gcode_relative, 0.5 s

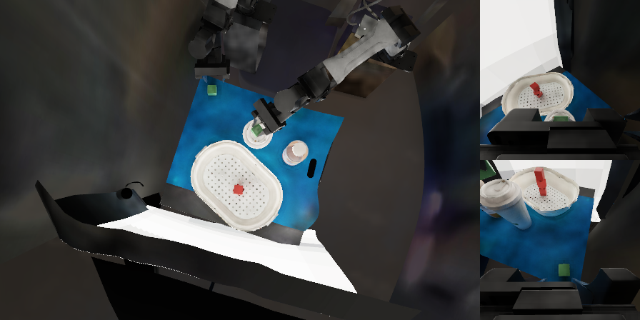R 293 -257 59, 64 24 -73, 34 -94 -1, 51. L 425 -67 170, 68 -50 -54, -59 -80 1, 25. Camera 660 -36 1505, -10 -4 -99, -34 94 0

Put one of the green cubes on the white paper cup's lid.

T1 G91 G1 X29.9 Y-5.7 Z-3.2 A-0.8 B-1.3 C0.6 S51.3
T2 G91 G1 X2.0 Y4.1 Z-8.1 A0.8 B0.3 C1.0 S5.1
